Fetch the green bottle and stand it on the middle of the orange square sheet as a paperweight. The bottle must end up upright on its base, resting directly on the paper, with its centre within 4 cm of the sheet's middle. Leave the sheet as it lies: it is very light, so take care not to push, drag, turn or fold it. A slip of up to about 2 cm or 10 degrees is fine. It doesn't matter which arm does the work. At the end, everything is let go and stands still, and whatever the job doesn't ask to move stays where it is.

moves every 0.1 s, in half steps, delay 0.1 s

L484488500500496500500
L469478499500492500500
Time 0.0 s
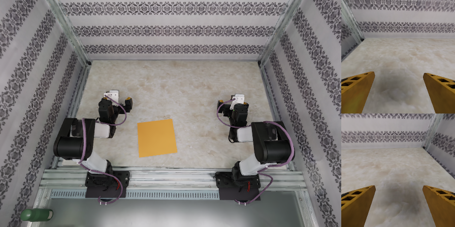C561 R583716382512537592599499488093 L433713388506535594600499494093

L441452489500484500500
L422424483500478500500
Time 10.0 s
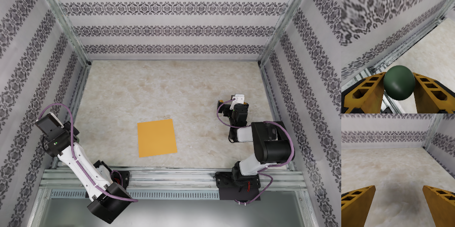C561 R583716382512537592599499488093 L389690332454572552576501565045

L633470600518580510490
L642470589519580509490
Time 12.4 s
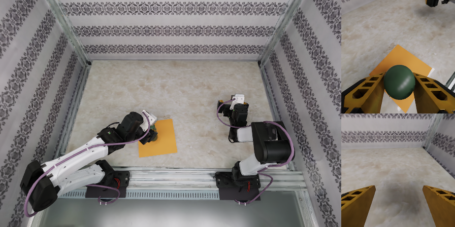C561 R583716382512537592599499488093 L479706338547572550572501430045

L504514493500506500490
L502518491497506503490
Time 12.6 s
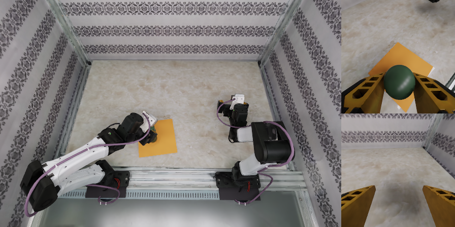C561 R583716382512537592599499488093 L479707338547573550572501430045

L502518491497506503490
L502516491497506503490
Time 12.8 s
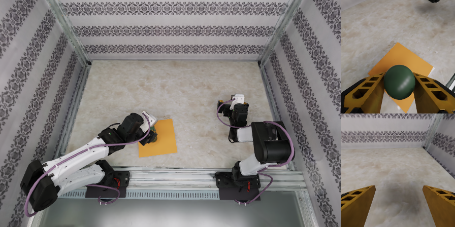C561 R583716382512537592599499488093 L479707338547572550572501430045

L502516491497506503490
L501516490497506503490
L501516490497506503490
L501516490497506503490
L501516490497506503490
L501516490497506503490
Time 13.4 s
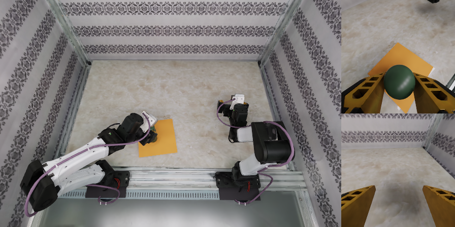C561 R583716382512537592599499488093 L479707338548572550572501430045

L499502492497506503540
L499486492496506505540
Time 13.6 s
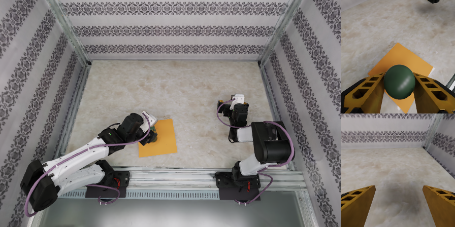C561 R583716382512537592599499488093 L479707338548572550572501430054

L498484490496506505538
L498482490497506503511
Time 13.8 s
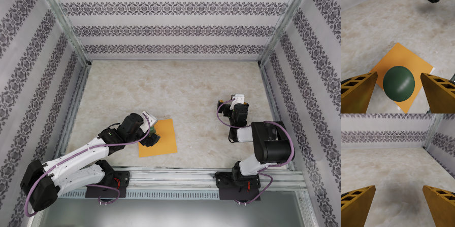C561 R583716382512537592599499488093 L478707337547573550572501430087

L490466484499506502506
L486452477
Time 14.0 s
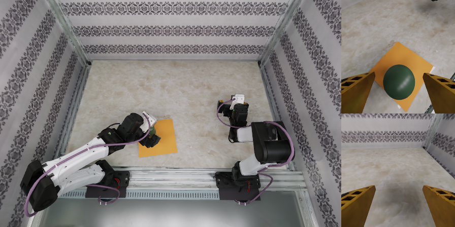C561 R583716382512537592599499488093 L478707337547574549571501430092

L472426462
L461412453
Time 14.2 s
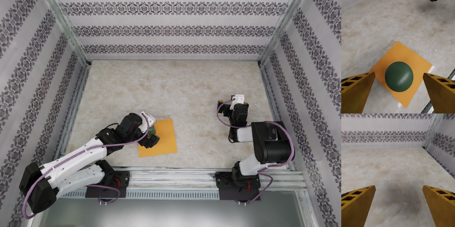C561 R583716382512537592599499488093 L477703336547572550571501430092

L454418447496504502500
L454432444492504506500
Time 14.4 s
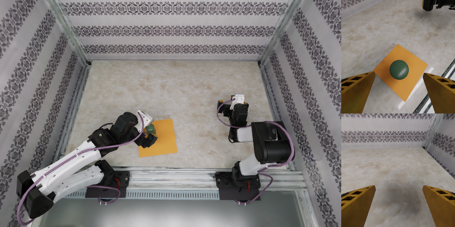C561 R583716382512537592599499488093 L474694333550569552571501430092

L464466453489506509500
L474488466489504509500
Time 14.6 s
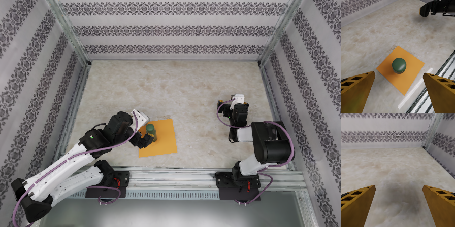C561 R583716382512537592599499488093 L472690331549570552571501430092

L481500476491504508500
L490496481493504505500
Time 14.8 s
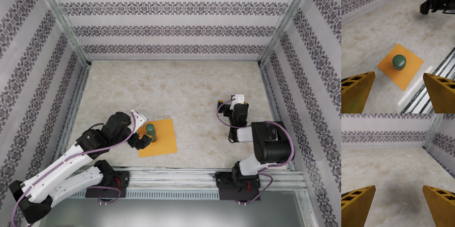C561 R583716382512537592599499488093 L470691330548572550571501430092

L495492485496506502500
L496488486
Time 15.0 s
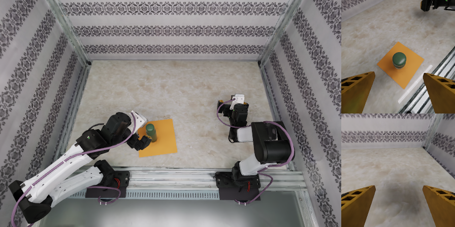C561 R583716382512537592599499488093 L470692329547573549571501430092

L496488489
L498488487
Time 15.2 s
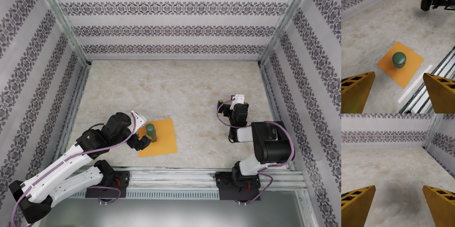C561 R583716382512537592599499488093 L470692329547573549571501430092

L496488489
L496486489
L496486489
L496488489
L496486489
L496486489
L496488489
L496486489
L496486489
L496486489
L496486489
L496486489
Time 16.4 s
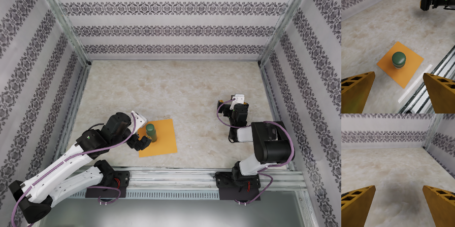C561 R583716382512537592599499488093 L470692329547574549571501429092

L498486490
L498490493
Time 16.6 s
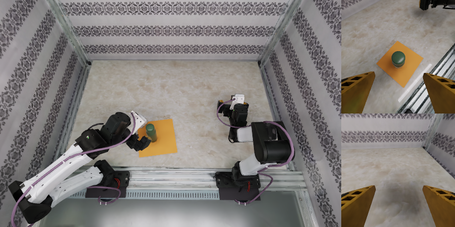C561 R583716382512537592599499488093 L470690328548574548570501429092

L498496496
hold
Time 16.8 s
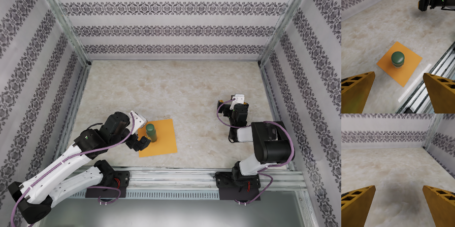C561 R583716382512537592599499488093 L470690328548574548570501428092

hold
hold
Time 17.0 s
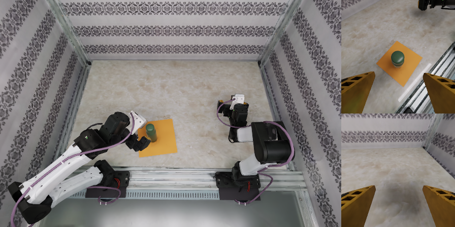C561 R583716382512537592599499488093 L470690328548574547569501428092

hold
hold
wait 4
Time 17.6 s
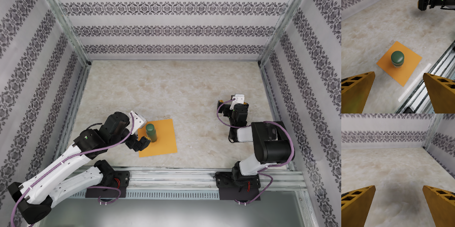C561 R583716382512537592599499488093 L470690328548574547569501428092

hold
hold
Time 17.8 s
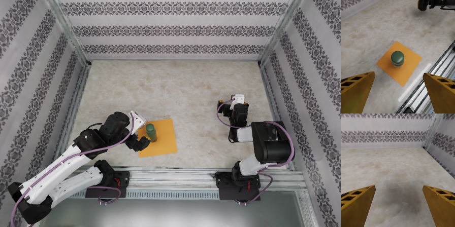C561 R583716382512537592599499488093 L470690328548574547569501428092

hold
hold
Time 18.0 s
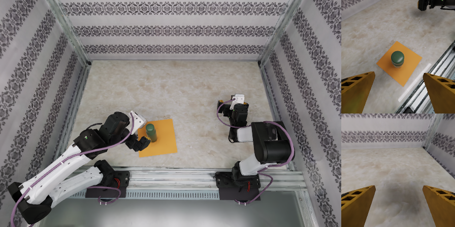C561 R583716382512537592599499488093 L470690328548574547569501428092

hold
hold
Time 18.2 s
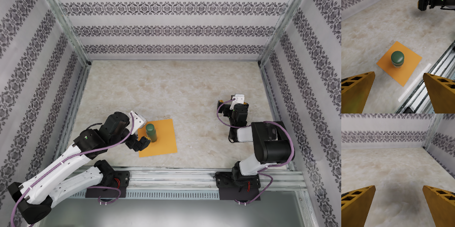C561 R583716382512537592599499488093 L470690328548574547569501428092

done
